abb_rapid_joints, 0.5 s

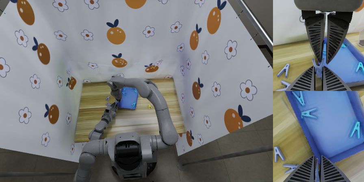R joints 45 10 -135 -73 -131 4 -57, 478 94 92, 0 0 -100, -60 -80 0, 12. L joints 109 22 1 -151 -17 47 0, 445 123 84, 82 -31 -47, -36 -93 0, 17. Camera -146 -44 1385, 48 -3 -88, -8 -100 -1
T_ROB_R: MoveAbsJ [44.9,9.8,-135.4,-73.0,-131.5,4.2,-57.2], vmax, fine, tool0;
T_ROB_R: g_MoveTo 12.2;
T_ROB_L: MoveAbsJ [108.9,22.5,1.3,-150.8,-17.3,46.6,0.1], vmax, fine, tool0;
T_ROB_L: g_MoveTo 16.7;

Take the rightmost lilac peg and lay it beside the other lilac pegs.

T_ROB_R: MoveAbsJ [47.2,9.8,-135.6,-73.4,-129.7,3.3,-58.0], vmax, fine, tool0;
T_ROB_R: g_MoveTo 13.2;
T_ROB_L: MoveAbsJ [108.9,22.5,1.4,-150.8,-17.3,46.6,0.1], vmax, fine, tool0;
T_ROB_L: g_MoveTo 8.8;
